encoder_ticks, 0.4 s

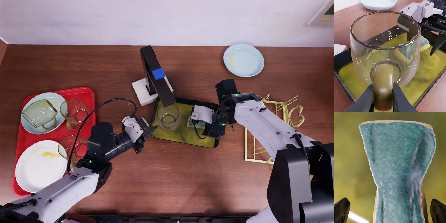R joints 8 112 72 -45 -13 -68, 354 -153 28, 4 23 -97, 98 -21 -1, 74. L joints -17 88 23 40 34 14, 320 54 116, 56 -75 -34, -80 -60 1, 17. Camera 149 -1 707, 36 1 -93, 2 -100 0
2134,3323,2862,1534,1896,1269,74,1854,3049,2314,2501,2435,2210,17

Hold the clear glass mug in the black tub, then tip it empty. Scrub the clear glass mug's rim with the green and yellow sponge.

2128,3301,2878,1500,1895,1270,74,1840,3061,2305,2531,2423,2166,0
